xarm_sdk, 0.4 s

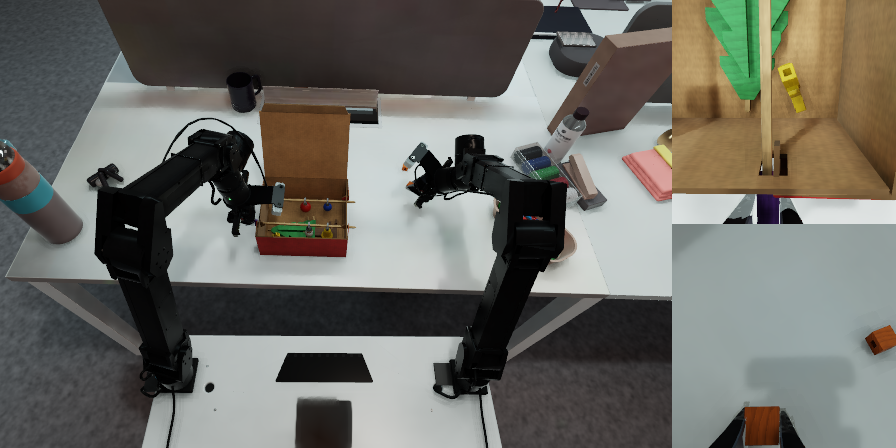R 459 -217 60, 41 56 -72, 81 -58 0, 15. L 334 179 78, 0 -17 -99, -100 2 -1, 11. Camera -182 -1 871, 54 -2 -84, 0 -100 3
right.set_servo_cartesian([459.2, -217.3, 60.1, 179.6, -44.2, 54.5])
right.set_gripper_position(149)
left.set_servo_cartesian([334.2, 178.8, 78.1, -179.6, -9.9, -91.2])
left.set_gripper_position(106)

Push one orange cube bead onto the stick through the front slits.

right.set_servo_cartesian([409.8, -176.1, 64.5, 179.9, -44.8, 67.6])
right.set_gripper_position(3)
left.set_servo_cartesian([334.1, 178.8, 78.1, -179.6, -9.9, -91.2])
left.set_gripper_position(0)
